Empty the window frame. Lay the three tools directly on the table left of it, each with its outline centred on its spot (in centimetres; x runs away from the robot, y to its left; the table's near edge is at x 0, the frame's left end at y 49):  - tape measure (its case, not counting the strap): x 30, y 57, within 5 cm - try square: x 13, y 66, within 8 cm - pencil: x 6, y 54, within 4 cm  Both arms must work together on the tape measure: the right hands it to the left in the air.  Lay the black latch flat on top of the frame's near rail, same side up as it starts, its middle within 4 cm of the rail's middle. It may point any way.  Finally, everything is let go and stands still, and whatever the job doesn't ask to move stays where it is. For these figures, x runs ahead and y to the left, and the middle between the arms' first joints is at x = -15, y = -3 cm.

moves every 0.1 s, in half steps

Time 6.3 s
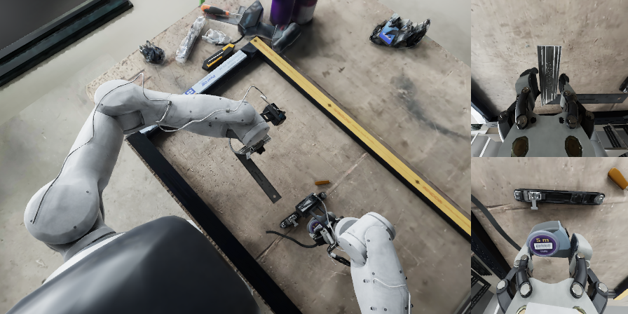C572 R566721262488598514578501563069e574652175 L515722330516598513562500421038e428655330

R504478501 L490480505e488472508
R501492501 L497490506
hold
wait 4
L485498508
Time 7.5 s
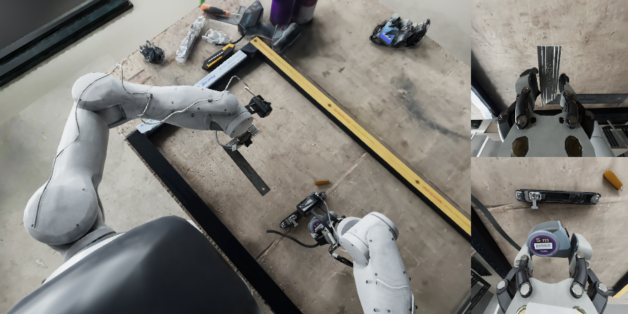C572 R566720262488598514578500563069e574648175 L504720336516598514564500423038e416650332

L435498532500492500490e438478500
L433498531500492500490e438476497
L432498532501490501490
L433498531500490500490
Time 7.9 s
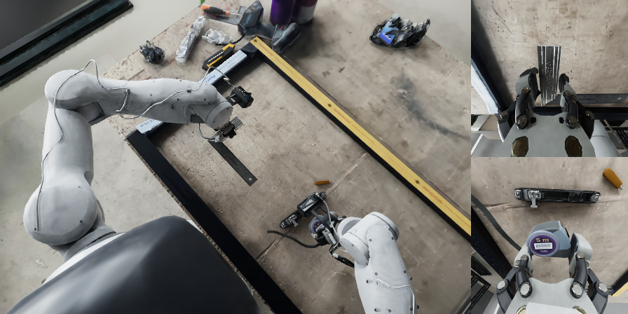C572 R566719262489598514578500563069e574646175 L491719342516598515569500428038e403647331

Re500480506 L435498529500490500490
Re500476506 L435498532500490500490
R504498498 L435498532500490500490
R493494510 L433498534500490500490
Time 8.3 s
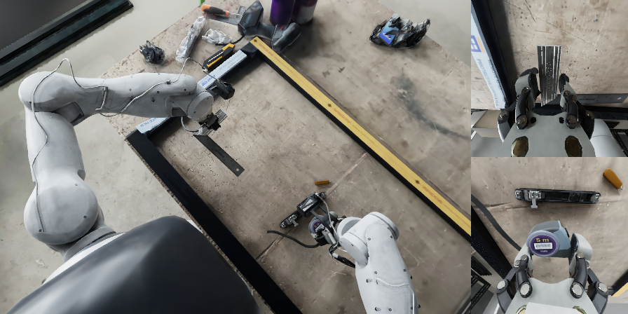C572 R566719262488598514578500563069e574643176 L477719349514598516574500433038e392644328

R482492519501500501490 L435496532500490500490
R470486532509496505490 L433498531500490500490
R463482542515494511490 L435498532500490500490
R456480544519492515490 L433498531500490500490
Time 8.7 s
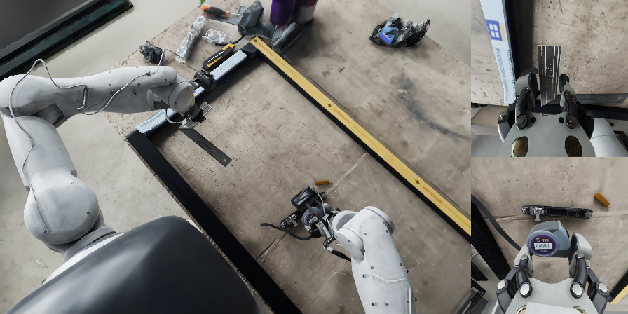C572 R559716269483596521576500565069e574644178 L464718355513598517578500438038e382641323

R456480544522492518490 L435496532500490500490
R458480543522492518490 L433498534500490500490
R461482543522494518490 L433498534500490500490
R461482543522494518490 L431498534501490501490
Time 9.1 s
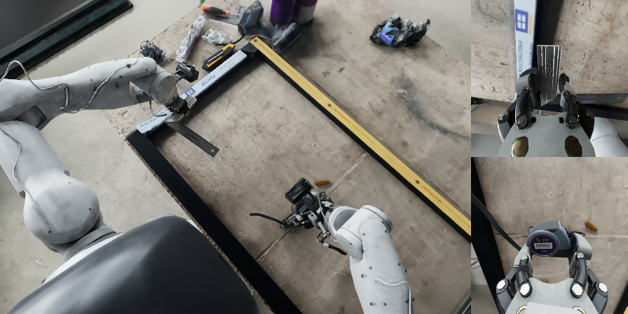C572 R551712278470589534573498569069e574646178 L451717362513598518582500443038e374637318

R461482543522492518490 L431498534501488501490
R458482543522492518490 L431500534499488501490
R458482543522492518490 L431500534499490501490
R458480543522492518490 L431500534500490500490
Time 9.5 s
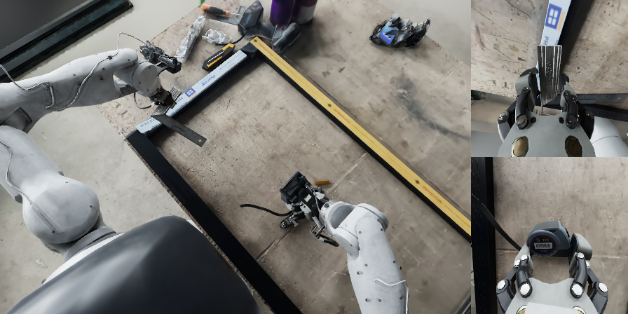C572 R542708287457578546569496572069e574650180 L438717368511598519586500449038e369634313

R459480544522492518490 L429500533500488500490
R458480543522492518490e493538513 L429500533499488501490
R458482543522494518490e492540514 L429500533499490501490
R456482544522494520490 L429500533500490500490
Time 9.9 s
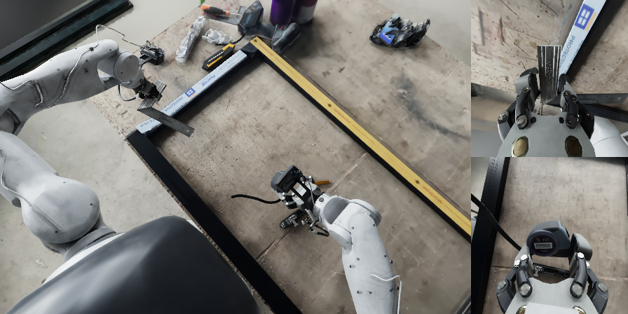C572 R534703296446564555566492575069e572656183 L425716375510598519589500455038e366632310

R456482541522492520490 L429500533501488501490
R458482543522492518490 L429500533500488503490
R458482543522492518490 L432500532499488501490
R458480543521492519490 L429500533500488500490e497484494
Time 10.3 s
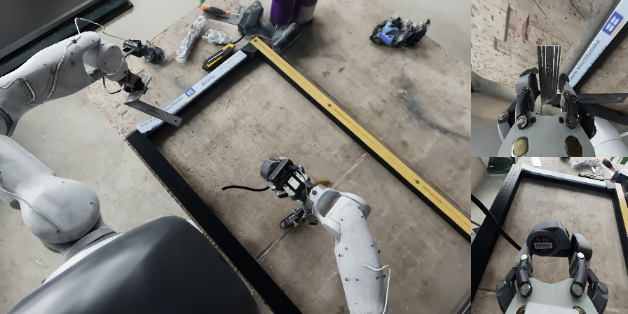C572 R525699305435547560563487577069e570663188 L412716381509598520592500462038e364630307

R458480543521492519490 L428500531500490500490e498484496
R458480543521492519490 L426498533500490503490
R458480543522492520490 L428500534499488501490
R459482544523494519490 L431502534500488500490
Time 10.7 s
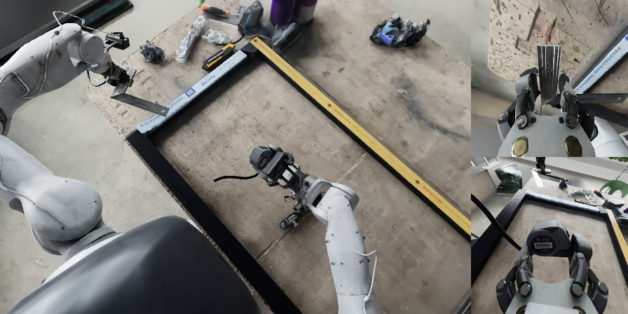C572 R517695313427528562560483578069e566669195 L398716388507598521595500468038e364629307

R458482543521494519490 L430508531499488501490
R458480543521492519490e472516548 L432514530499490501490
R458480543521492519490e468512552 L432520530499490501490
R459484544520494516490 L435530529500488500490
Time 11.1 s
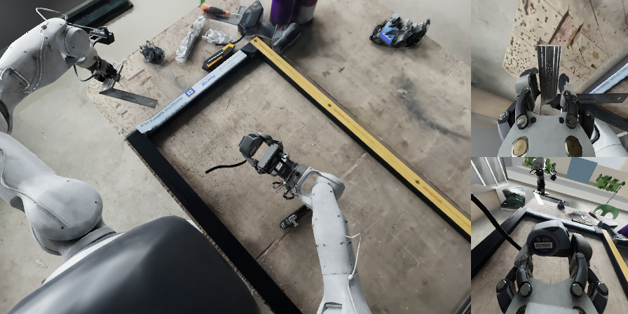C572 R509691321422510561558479578069e560672203 L387718393506598521597500474038e365630308

R459484544522494518490 L440538526500488500490
R458482543521492519490 L450552519499490501490
R462482541519494518490 L460558514499492501490
R476490526512496511490 L475542507
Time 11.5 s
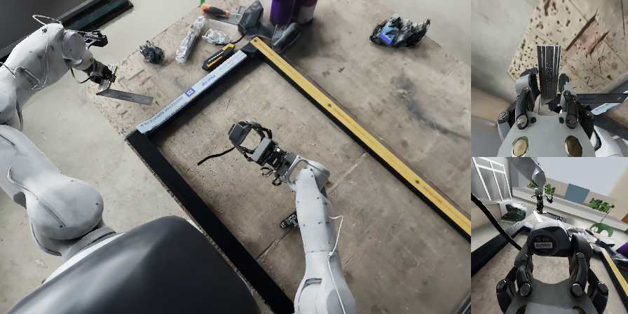C572 R500686329418490557557473578069e550675216 L377728398505598521598499481038e369634313

R480496522507498507490e475488536 L485536502
R481494523507498507490e475484536 L493536502
R478494521506496505490 L494538497
R484496518504498504490 L493532499
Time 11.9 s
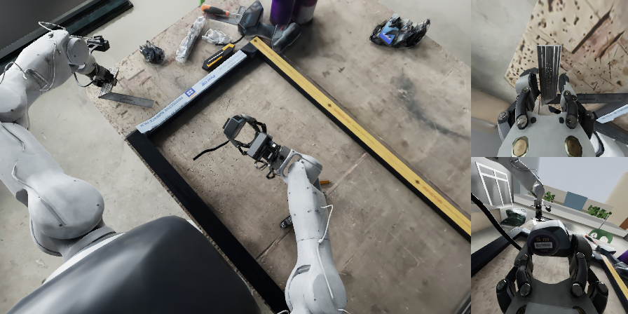C572 R497685334418483555557472577069e545673223 L376734399505598521598499481038e371637315

R491498510 L494522497
R492496509501500501490 L496518499
R495496509 L496516499
R492496509 L497516497
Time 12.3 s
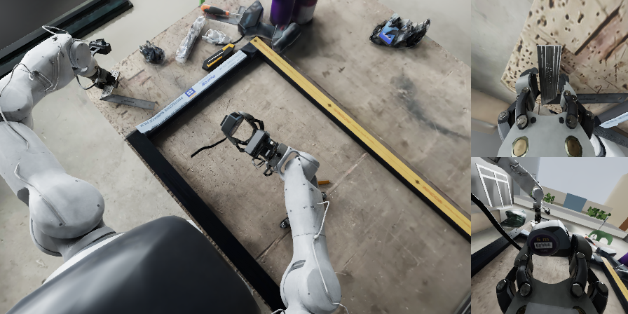C572 R495684335418482554557472577069e542673225 L376738399505598521598499481038e372638316

R493496507 L496514499
R493496507501498501490 L497514500
R493496507e489486515 L496514499
R495500506 L497512497
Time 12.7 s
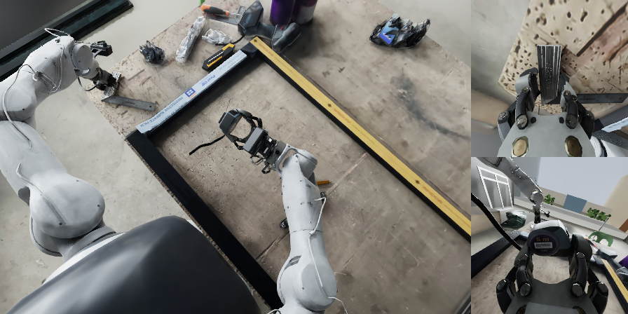C572 R494683337418481554557471577069e540672227 L376740399505598521598499481038e373639317

L497506497
hold
hold
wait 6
L497502500499500501515
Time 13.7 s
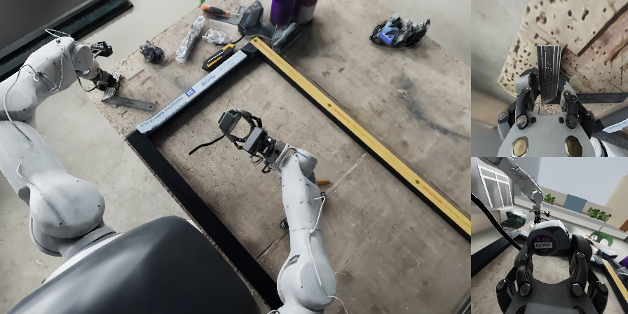C572 R493683337418481554557471577069e540671228 L376741399504598521598500481038e373639317

L497502500501500501516
L500500500501500501514
hold
hold
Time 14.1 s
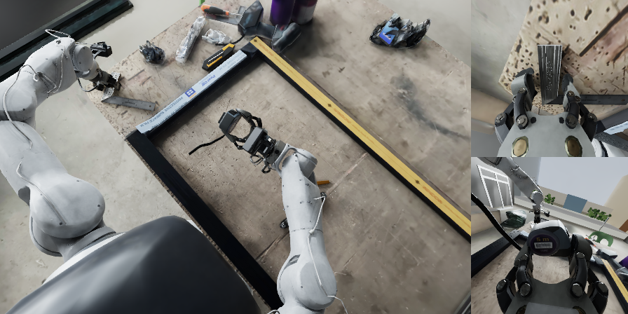C572 R493683337418481554557471577069e540671228 L375741399504598522598500481052e372639316

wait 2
L503474500
L501446501
L514414499500502492500
L528396493498504485500
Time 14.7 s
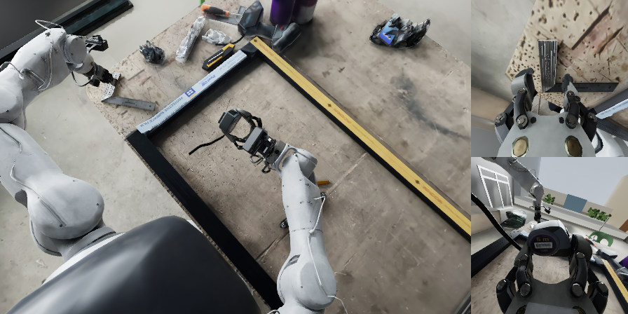C572 R493683337418481554557471577069e540671228 L377729397506598519598497481052e369635313

L546402485496508475500
L561416478494512468500
L564440475495512470500
L561454475495510473500
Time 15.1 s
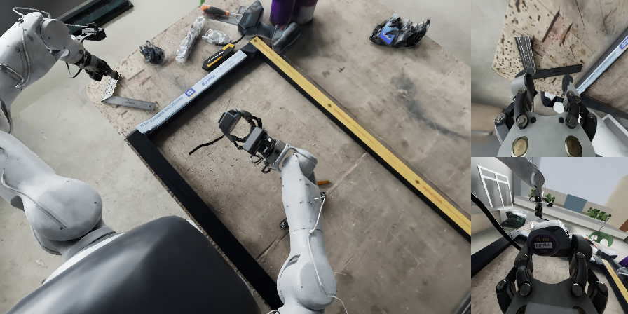C572 R493683337418481554557471577069e540671228 L388714392527595514594477474052e365631309

L539476484496506483500
L538480486498506485500
L553476475495508479500
L562476468492510476500
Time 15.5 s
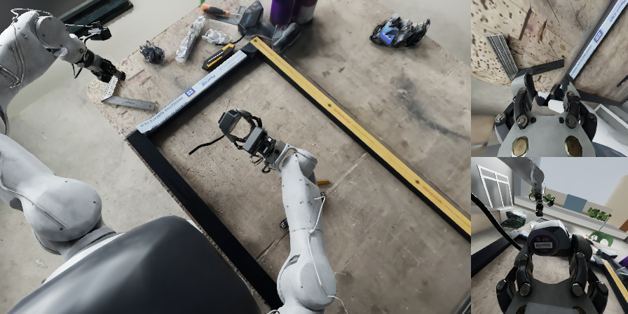C572 R493683337418481554557471577069e540671228 L398709387541591509588463471052e364630307

L561480469493510478500
L561484469495510476540
L561484466493510475540
L561484466492510476528
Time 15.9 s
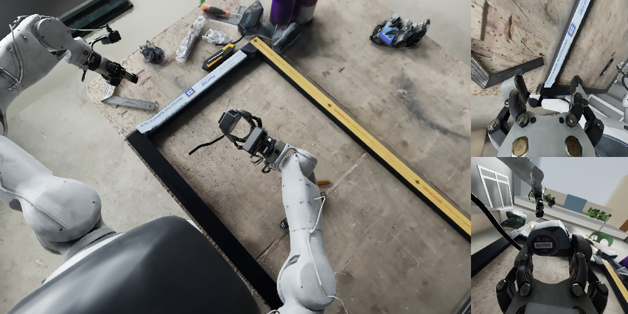C572 R493683337418481554557471577069e540671228 L411705381556583501578447467088e363630307

L562484468493510478509
L562484468495510476500e503492503
L562484468493508475500e504492504
L558486467493508478500
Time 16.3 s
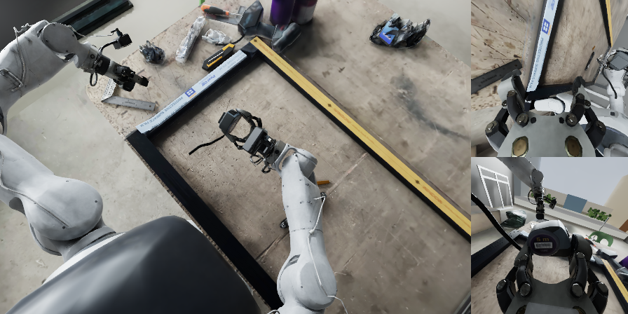C572 R493683337418481554557471577069e540671228 L422702375568573495567435465092e364629307

L561486466493510478500
L564486466492510476500
L562484468492510476500
L562484468493510478500
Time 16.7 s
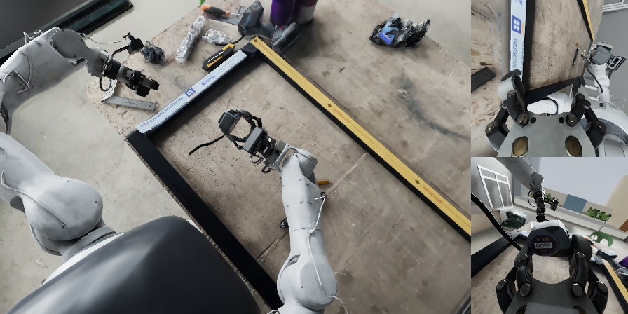C572 R493683337418481554557471577069e540671228 L436698368580559486551422465092e365630308

L564484466495510476500
L564484466493510475500
L561484466492510476500
L561484466492510476500
